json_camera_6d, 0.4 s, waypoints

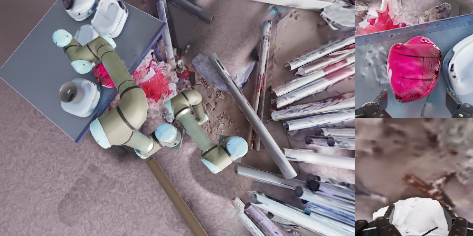R -23 0 1700, -25 0 97, -54 83 -14, 74. L -517 -326 1063, -1 10 99, -73 68 -8, 87. Camera 1667, -11 -23 -97
{"right": {"position": [-0.023, 0.000, 1.700], "rotation": [0.805, 0.553, 0.213, -0.536, 0.833, -0.138], "gripper": 0.074}, "left": {"position": [-0.517, -0.326, 1.063], "rotation": [0.684, 0.726, -0.067, -0.729, 0.680, -0.081], "gripper": 0.087}}

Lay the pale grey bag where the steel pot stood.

{"right": {"position": [0.000, 0.001, 1.683], "rotation": [0.800, 0.562, 0.210, -0.543, 0.827, -0.143], "gripper": 0.030}, "left": {"position": [-0.517, -0.326, 1.063], "rotation": [0.691, 0.720, -0.067, -0.723, 0.686, -0.085], "gripper": 0.088}}
